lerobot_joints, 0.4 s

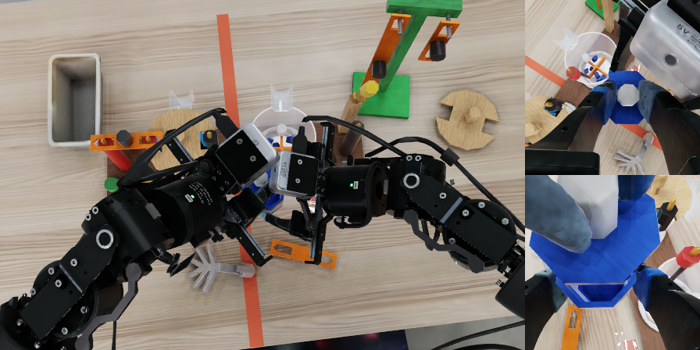R joints 27 47 -56 91 36 34 -14, 274 -42 153, 24 78 -58, 96 -28 2, 44. L joints -29 -28 46 112 -43 -7 62, 279 -34 225, 36 -64 -68, -88 -48 -1, 16. Camera 132 -15 817, 24 -4 -97, -15 -99 0
{"right_j1.pos": 27.4, "right_j2.pos": 47.4, "right_j3.pos": -55.6, "right_j4.pos": 90.9, "right_j5.pos": 36.4, "right_j6.pos": 34.4, "right_j7.pos": -13.9, "right_grip.pos": 47, "left_j1.pos": -29.4, "left_j2.pos": -27.6, "left_j3.pos": 45.7, "left_j4.pos": 111.6, "left_j5.pos": -42.7, "left_j6.pos": -6.6, "left_j7.pos": 62.0, "left_grip.pos": 17}

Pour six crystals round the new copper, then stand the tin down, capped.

{"right_j1.pos": 27.4, "right_j2.pos": 46.6, "right_j3.pos": -55.7, "right_j4.pos": 90.8, "right_j5.pos": 37.1, "right_j6.pos": 33.9, "right_j7.pos": -13.9, "right_grip.pos": 0, "left_j1.pos": -28.9, "left_j2.pos": -27.4, "left_j3.pos": 46.1, "left_j4.pos": 110.6, "left_j5.pos": -42.2, "left_j6.pos": -6.9, "left_j7.pos": 61.2, "left_grip.pos": 0}
